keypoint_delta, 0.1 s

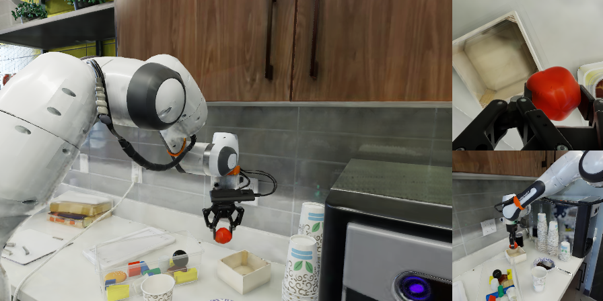R -1 393 879, 1 100 -1, -97 1 -23, 51. Camera 559, 0 12 99, 100 -3 0

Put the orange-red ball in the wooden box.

R543495513461500490539499508
